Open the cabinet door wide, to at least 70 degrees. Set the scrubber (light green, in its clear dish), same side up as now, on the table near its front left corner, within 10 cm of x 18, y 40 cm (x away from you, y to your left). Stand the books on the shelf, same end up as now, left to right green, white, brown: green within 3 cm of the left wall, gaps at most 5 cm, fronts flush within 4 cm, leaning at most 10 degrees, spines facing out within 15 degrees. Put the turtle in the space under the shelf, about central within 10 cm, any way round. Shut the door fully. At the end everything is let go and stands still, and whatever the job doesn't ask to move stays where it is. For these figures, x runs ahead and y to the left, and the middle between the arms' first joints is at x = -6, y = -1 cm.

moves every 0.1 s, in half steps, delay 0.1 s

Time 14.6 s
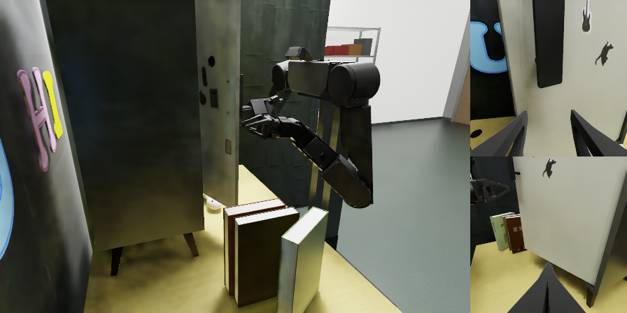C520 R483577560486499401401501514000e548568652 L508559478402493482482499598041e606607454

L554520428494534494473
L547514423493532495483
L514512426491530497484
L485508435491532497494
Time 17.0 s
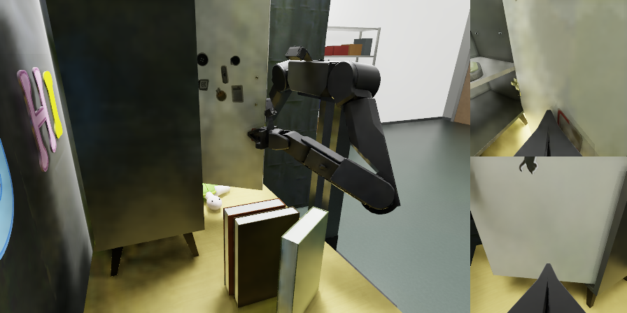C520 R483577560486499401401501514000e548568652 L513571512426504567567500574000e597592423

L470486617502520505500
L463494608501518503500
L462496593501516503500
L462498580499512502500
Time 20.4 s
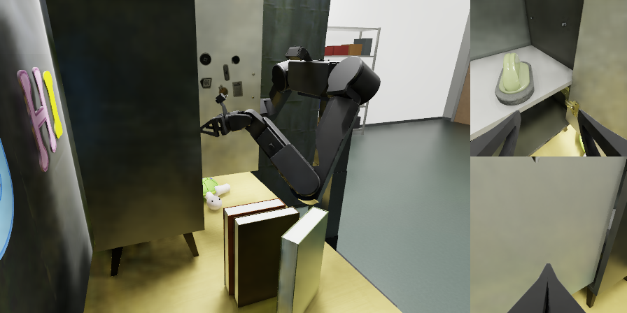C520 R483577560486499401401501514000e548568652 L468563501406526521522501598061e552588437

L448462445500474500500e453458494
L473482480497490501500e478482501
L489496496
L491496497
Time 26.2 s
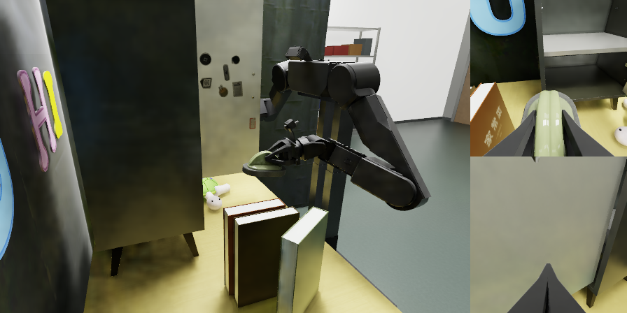C520 R483577560486499401401501514000e548568652 L527580461404516475475500597027e614585419

L617554449500480494490
L615550446499478496490
L610546442499476496490e612424507
L609540429497472497490e628416523
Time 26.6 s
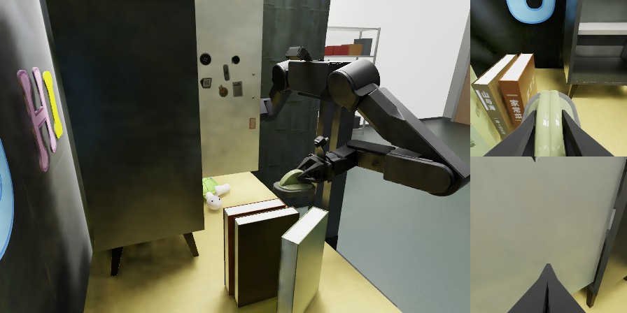C520 R483577560486499401401501514000e548568652 L551592451410518461460499592027e633572416

L602546418496466499490
L597552416492468499490
L588564411494468498490
L587574408494468494490
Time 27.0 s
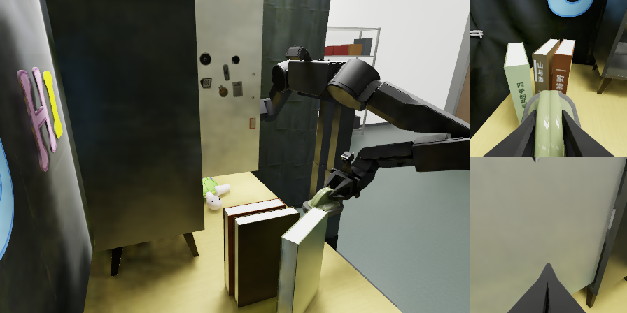C520 R483577560486499401401501514000e548568652 L570602436420518442441496580027e654559422

L565580402494472494490
L549588401496476494490
L515588401496484494490
L486590403498488493490
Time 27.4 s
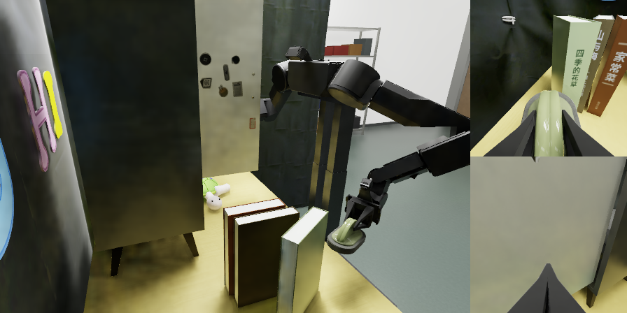C520 R483577560486499401401501514000e548568652 L582619419433521429427498568027e661557428

L457582408499494497490e458558493
L451584412499496497490e451562493
L463578427498496495490
L467570439
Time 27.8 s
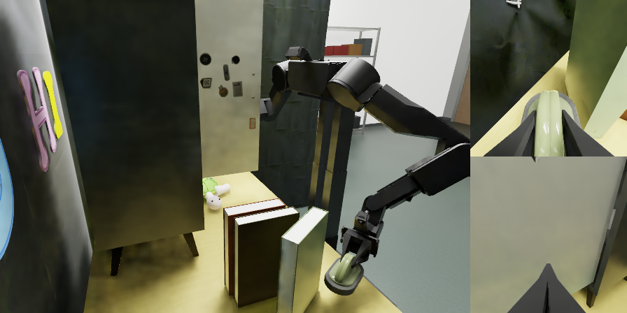C520 R483577560486499401401501514000e548568652 L575636402437524426424498565027e654566427

L481560465
L492554480
L498542495
L498534499
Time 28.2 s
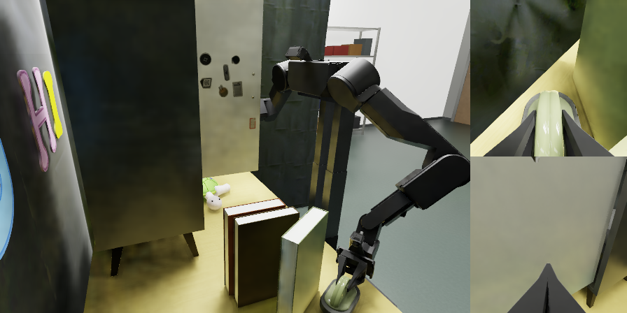C520 R483577560486499401401501514000e548568652 L572647395438525425423499564027e647573426

L494516500
L494504500
L494502500
L494502500
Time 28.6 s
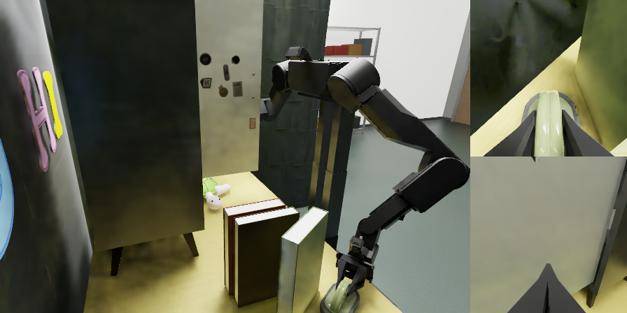C520 R483577560486499401401501514000e548568652 L572650395438524425423500564027e646576427

L496502501
L496502501
L496502501
L497502501
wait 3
L500502500503500499525
L497502501503500499525
L498498499500500500522
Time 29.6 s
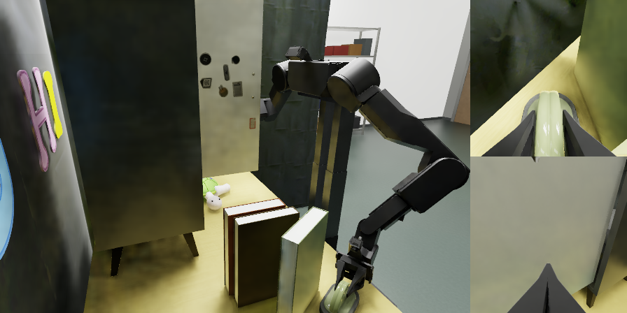C520 R483577560486499401401501514000e548568652 L571650395438525426423500564037e646576427

L499494497499500502505
L499496497
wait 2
L505472504
L509450512
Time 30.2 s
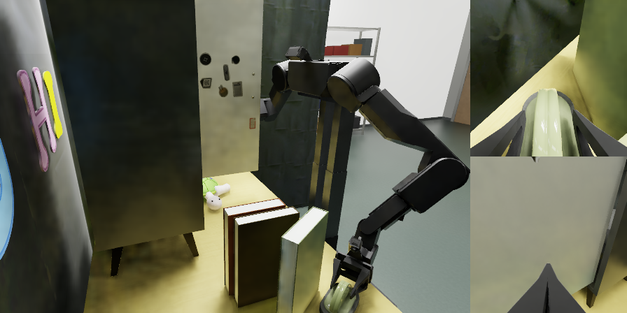C520 R483577560486499401401501514000e548568652 L572650396438525426423500564050e646575427

L508432518
L508430520
L507434541494502511509
L507438558486502516509
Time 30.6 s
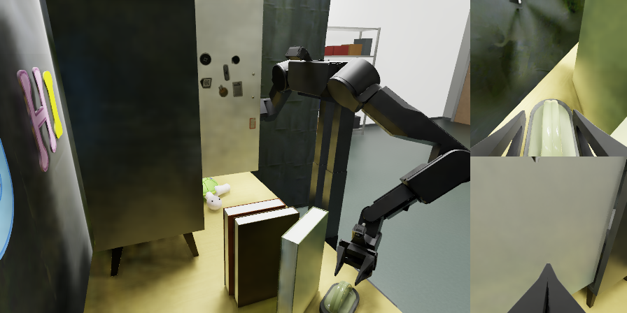C520 R483577560486499401401501514000e548568652 L574639398438523425423501564052e651570427

L493456589486500516515
L481468610488498517512
L464482610495500515510
L454490592495498513505
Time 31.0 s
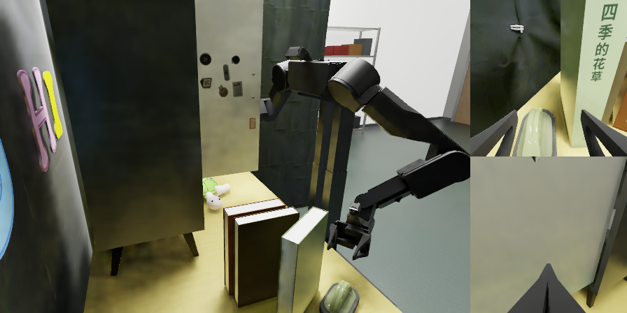C520 R483577560486499401401501514000e548568652 L573630413437507423423503563069e654574435

L455488558495498513500e482552549
L465496543498498510500e488538540
L487498523
L492498510
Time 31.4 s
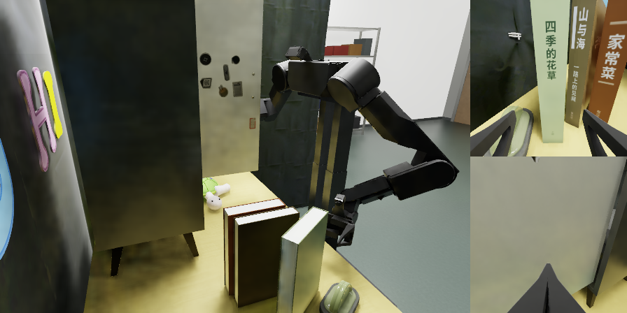C520 R483577560486499401401501514000e548568652 L566629424438501422422500562071e651583443

L497496503
L497498503
L497498503
L497498503
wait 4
L485500482
L471500462
L458496440
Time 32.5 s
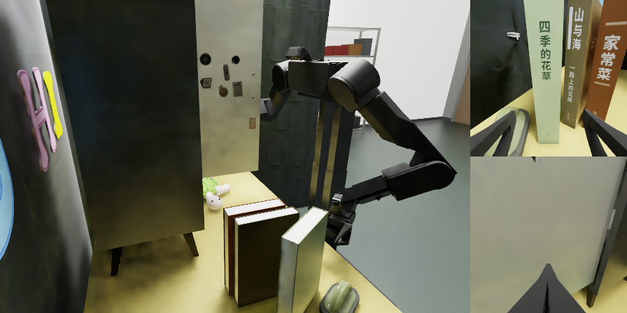C520 R483577560486499401401501514000e548568652 L564629424437501422422499562071e650584443

L456498427
L466500430
L476500444
L487504459
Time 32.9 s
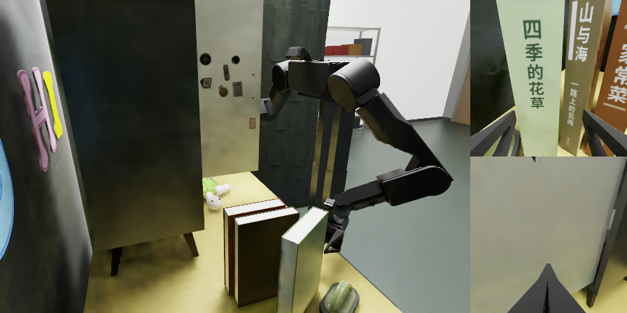C520 R483577560486499401401501514000e548568652 L554628414437499422422499563071e644586437

L491504461
L498502470
L504500478
L507504486499498496460
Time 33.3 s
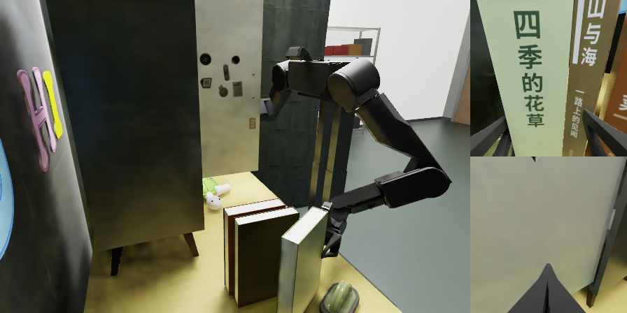C520 R483577560486499401401501514000e548568652 L552628411437499422422499563071e641586435

L507504486499498496460
L505502487499500497460
L506502489500500500460
L505502491501498498460
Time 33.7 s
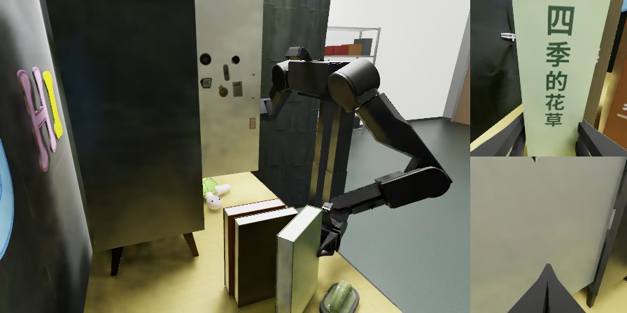C520 R483577560486499401401501514000e548568652 L552628410437500423423499563044e641585434

L506502496499498497460
hold
hold
hold
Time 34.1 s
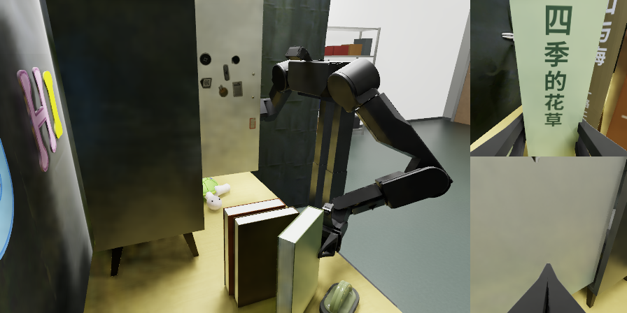C520 R483577560486499401401501514000e548568652 L552628409437500422422499563044e641585434

hold
L502484501
L502468501
L521446514
L538428531499500508490
L563410549497500509490
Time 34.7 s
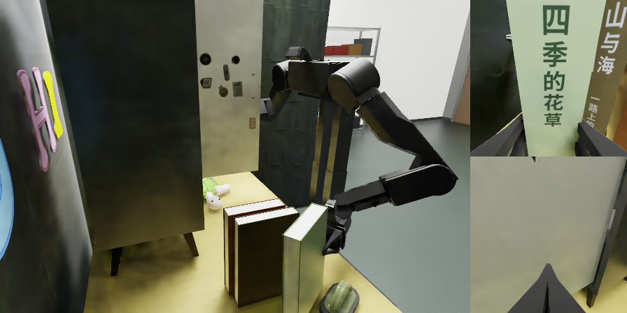C520 R483577560486499401401501514000e548568652 L557624408439501421421503561044e645581433

L576400555497498509490
L584394562498500510490
L584392562498502512490
L565398573498508510490
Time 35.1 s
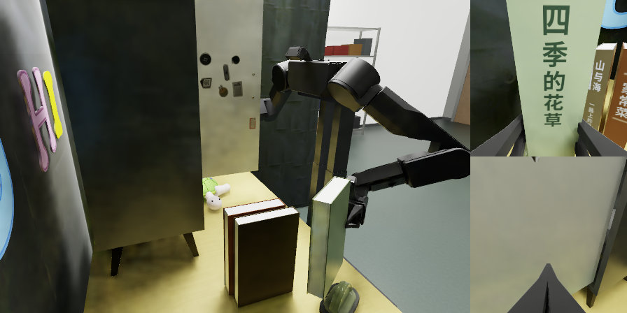C520 R483577560486499401401501514000e548568652 L574608418440496420420503560044e659570437

L547406581499512508490e562432535
L512422596504522508490e536456519
L495440607509528505490
L460458617511540504490
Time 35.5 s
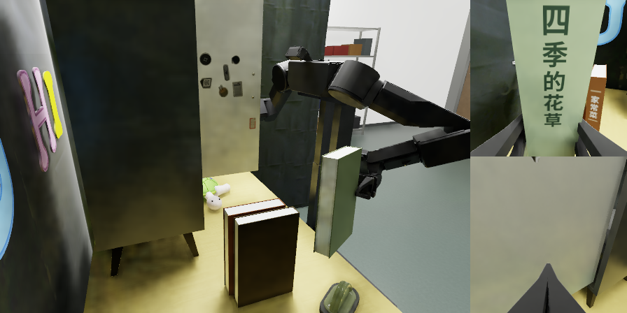C520 R483577560486499401401501514000e548568652 L581592434431492428428504569044e668559440

L435462621509548503490
L410464612509546503490
L398458599509542505490
L392442582509532510490e440590514
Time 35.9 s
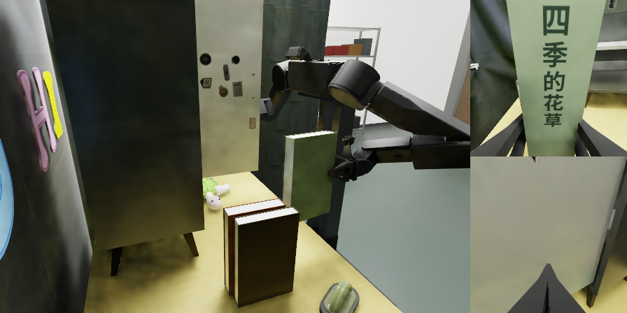C520 R483577560486499401401501514000e548568652 L568587457411497454454504589044e660567436

L391430567507522509490e446594542
L390414545509506512490
L387402536507502515490
L389388517506494519490
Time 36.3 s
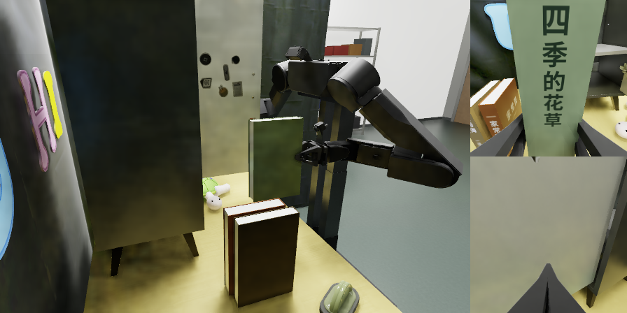C520 R483577560486499401401501514000e548568652 L545578472405500470470505595044e647586443

L390380505505490521490
L399380497505488521490
L409382493503486522490
L433402491504486518490e344546550
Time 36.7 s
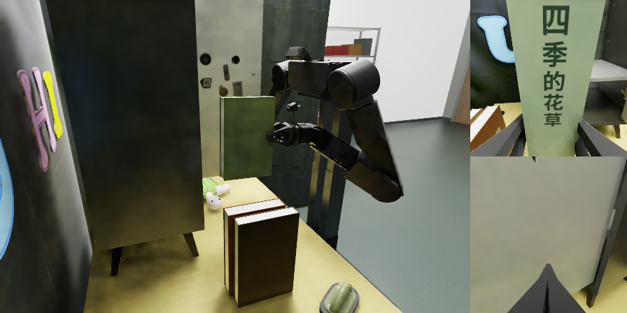C520 R483577560486499401401501514000e548568652 L523561475406496466466504594044e622606460

L448418492503488516490e365524532
L458442499498494510490
L462452499501494509490
L479468499502496507490
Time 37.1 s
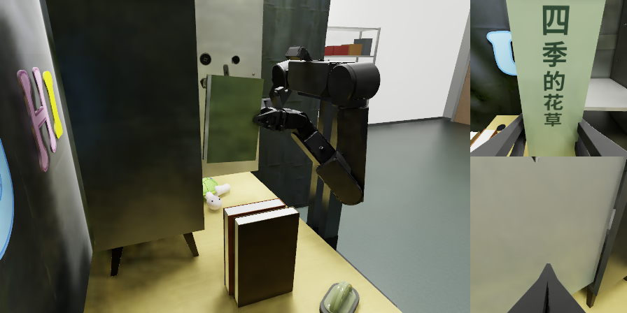C520 R483577560486499401401501514000e548568652 L511548474409490460459501591044e598612467

L494478498500498506490
L503488499
L503490499
L504488499
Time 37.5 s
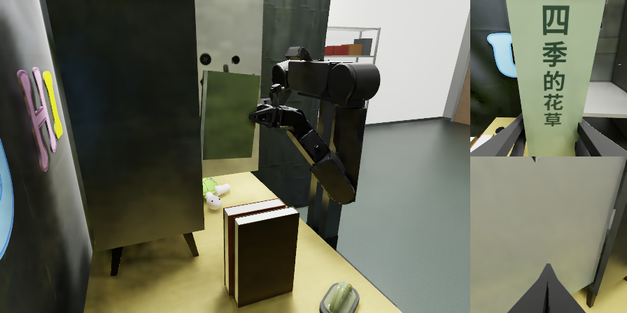C520 R483577560486499401401501514000e548568652 L510547474409489459459501591044e594612469

L504488499
L503490499
L500492500
L500494500
L500496500
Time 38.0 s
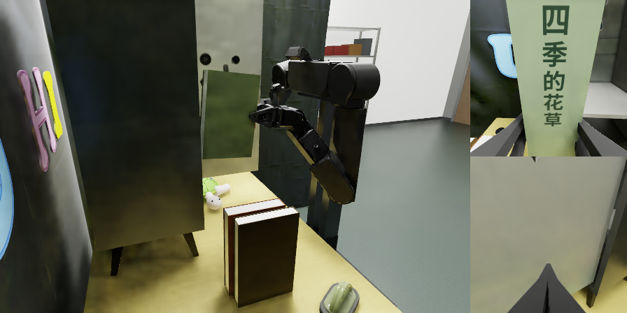C520 R483577560486499401401501514000e548568652 L510546474409489459459500591044e593612469

hold
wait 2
L480498491503500499490
L457496482
L424492470501500496490
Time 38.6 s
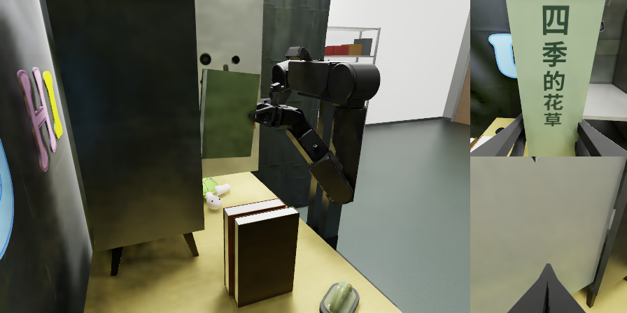C520 R483577560486499401401501514000e548568652 L508545473410488458458499591044e590611468

L402500464502500490490e407476447
L400500459501498492490e409472446
L407500462498498493490
L413510458500498489490
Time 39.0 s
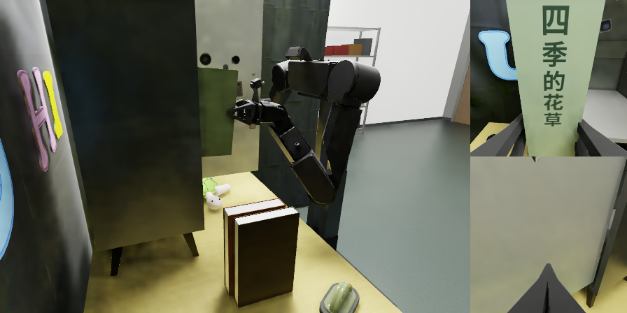C520 R483577560486499401401501514000e548568652 L491542466409492459459498591044e573607461

L411510459500498489490
L412504455499498491490
L411506457500500489490
L420508458500498489490
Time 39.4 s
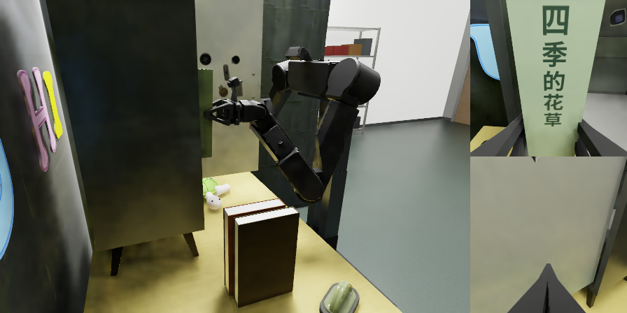C520 R483577560486499401401501514000e548568652 L474542459409497459459498591044e561602456

L427508461501498492490
L445508469500498494490e470474472
L457510478500498494490e477478475
L477516487498500495490
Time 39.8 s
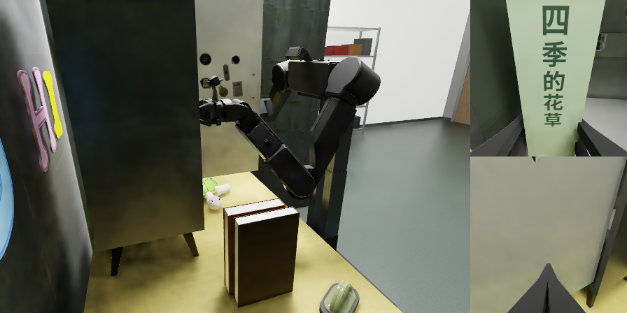C520 R483577560486499401401501514000e548568652 L461542453409500458458498591044e553597452

L489524494
L497532497
L499538497498500493490
L501536498500500494490
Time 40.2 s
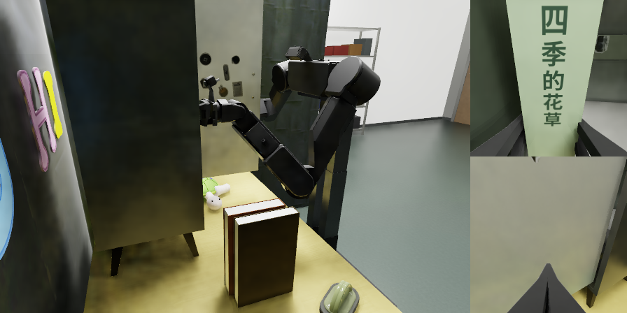C520 R483577560486499401401501514000e548568652 L459542452409499458458498591043e552596451

L499530497500500494490
L499522497
L499522497
L499520497
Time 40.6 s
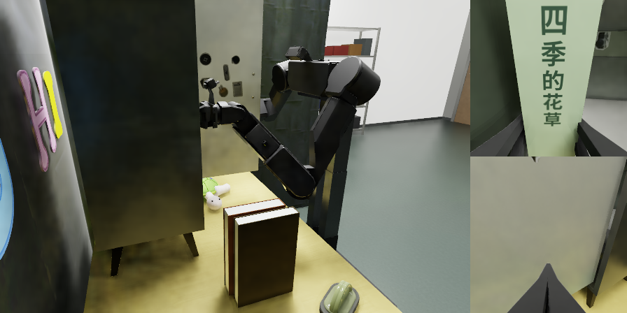C520 R483577560486499401401501514000e548568652 L459543452410500457457499590043e553596451

L498520499
L501518498
L500514500
L500506500
hold
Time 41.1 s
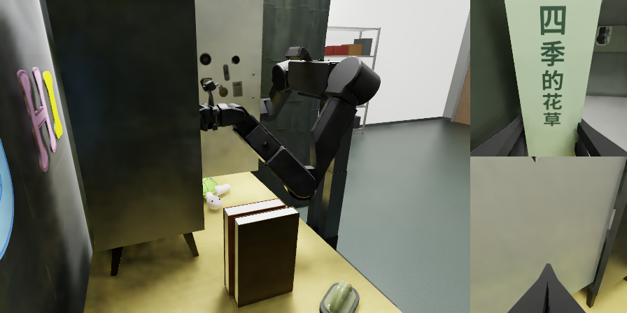C520 R483577560486499401401501514000e548568652 L459545452409501458458499591043e554597450

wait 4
L500502500500500500514
L500502500500500500507
L500502500500500500506
hold
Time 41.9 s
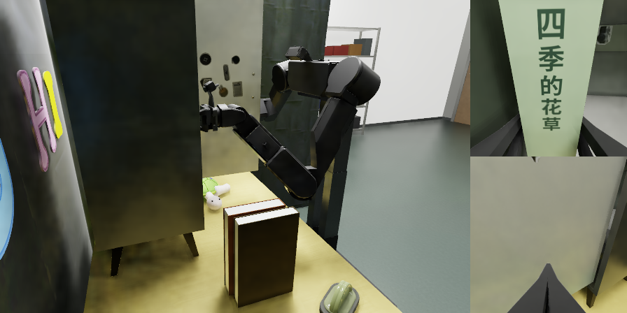C520 R483577560486499401401501514000e548568652 L459546452410501457457500590049e554597450

hold
hold
L523498513
L545498523
L571492534
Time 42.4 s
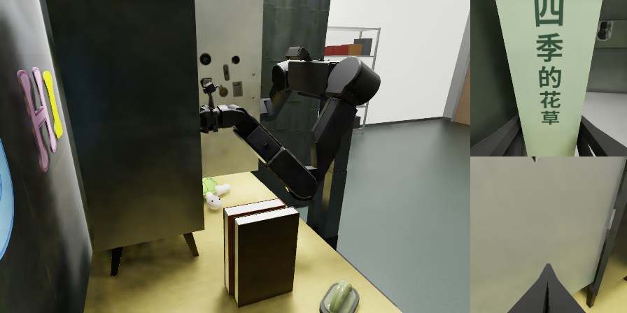C520 R483577560486499401401501514000e548568652 L461548453410504457457500590049e556598451

L582482538500502506500
L583486534500502506500
L582496527500502506500
L599516521
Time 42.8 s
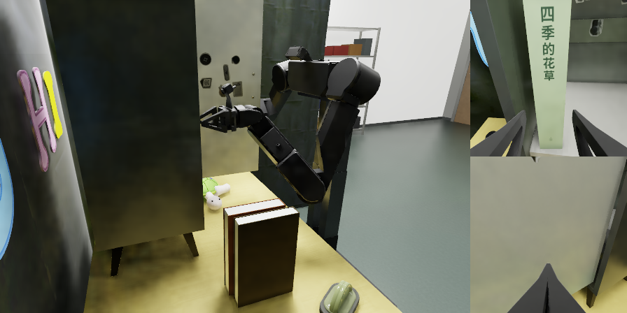C520 R483577560486499401401501514000e548568652 L475549459410504458458500591049e565603454

L618530520
L628550510
L624558498
L616572478497504501500e673480439
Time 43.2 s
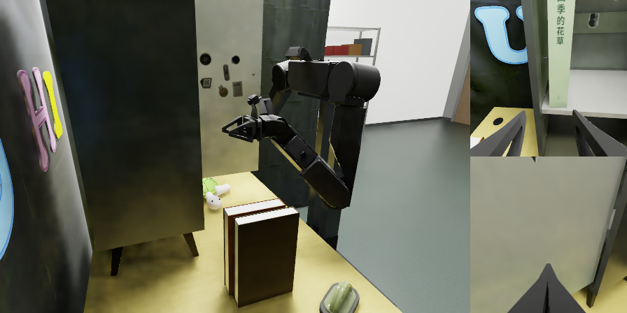C520 R483577560486499401401501514000e548568652 L496559462410502457457500590049e588607454

L606580471499508502500e671454417
L598582459494508500496
L593588455497506497500
L583588447496504499500
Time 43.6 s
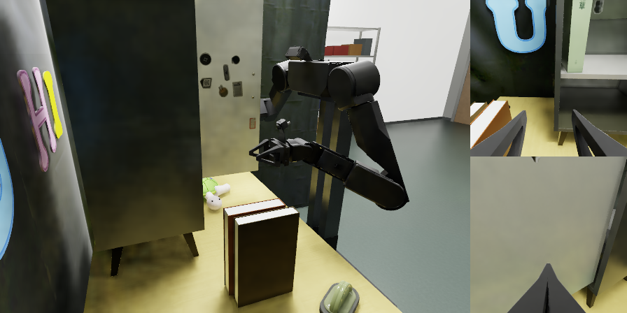C520 R483577560486499401401501514000e548568652 L519579454407500463463498593046e624596438

L576592438494504498500
L566600424493502495500
L562600416491500495500
L556600410491498497500
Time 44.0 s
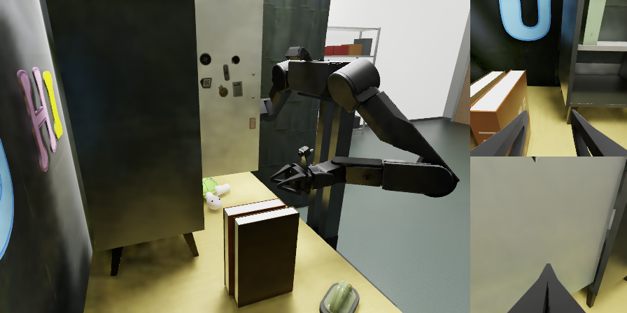C520 R483577560486499401401501514000e548568652 L532595444406500466466496594046e640580427

L554604409493498495500
L551604408494498494500
L545598410493498495500
L535580421493498495500
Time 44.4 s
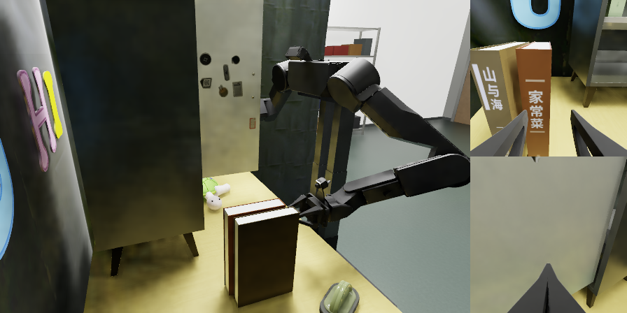C520 R483577560486499401401501514000e548568652 L542614429405499468468496595046e646572424

L529568432494496494500
L517544447494498498500
L510532455
L496510469
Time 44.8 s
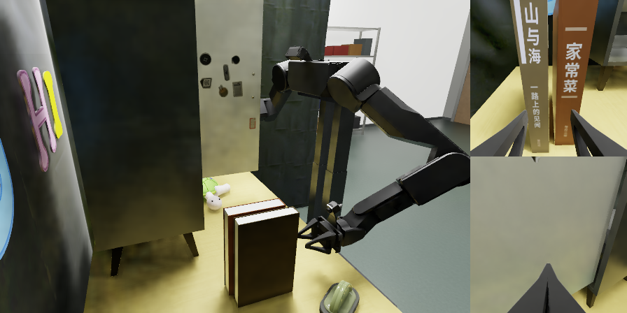C520 R483577560486499401401501514000e548568652 L549628420405502468467499595046e646571423

L492496480
L488488491
L486488491
L488488491
L488488491
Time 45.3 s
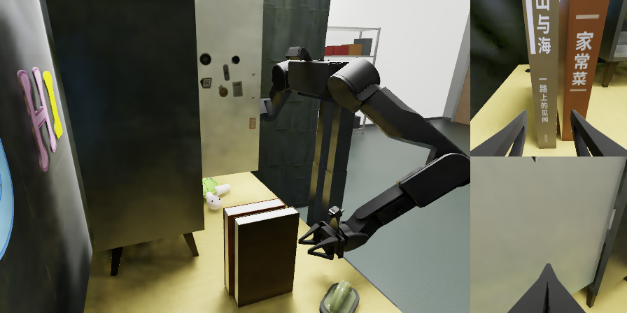C520 R483577560486499401401501514000e548568652 L549630417406502467467500594046e645571423

L492490493
L494494498
L496496499
hold
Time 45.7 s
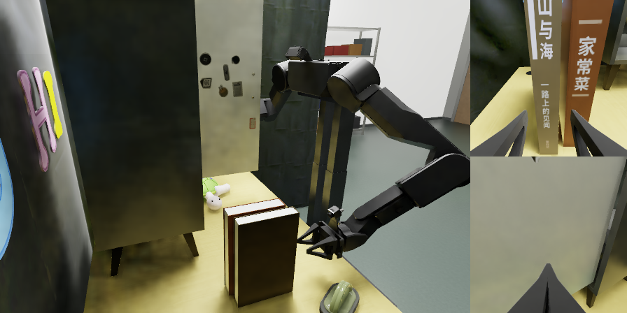C520 R483577560486499401401501514000e548568652 L548629416406501467467500594046e645571422

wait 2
L488498493
L477500487
L475500482
L482504485500496500500
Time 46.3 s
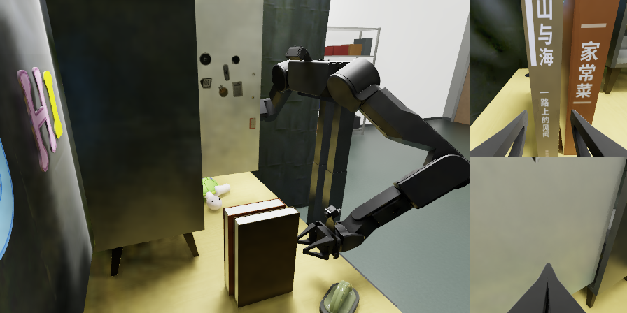C520 R483577560486499401401501514000e548568652 L545628415406500467467500594046e644572422

L495506492
L501506498
L503508499
L504508499
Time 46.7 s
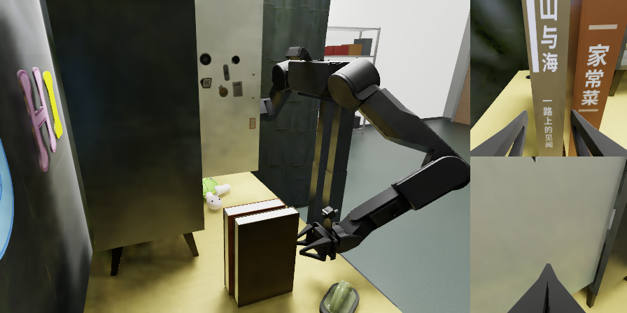C520 R483577560486499401401501514000e548568652 L543627413406499467467500594046e642573421

L502506501
hold
hold
hold
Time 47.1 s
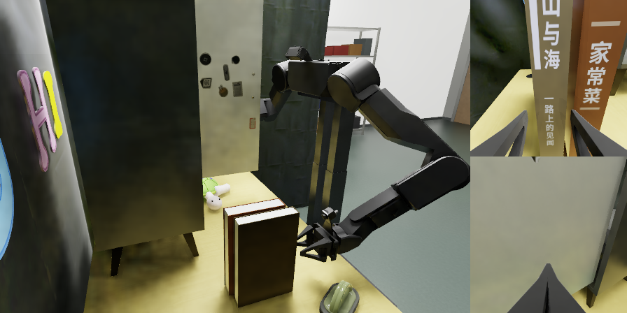C520 R483577560486499401401501514000e548568652 L543628413406500466466500594046e642573421

hold
hold
L489500496500502500495
L479500492500502500495
L472498490
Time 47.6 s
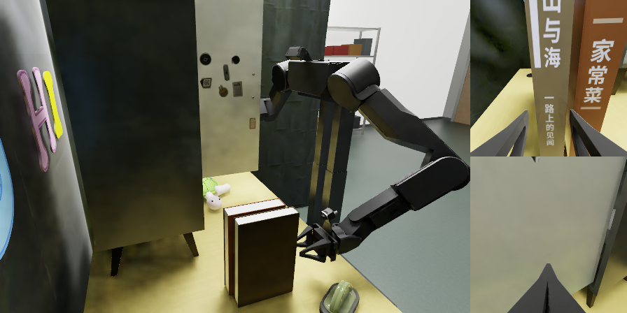C520 R483577560486499401401501514000e548568652 L542628412406500466466500594042e641573421

L471498492
L474502495
L478502496
L489504502
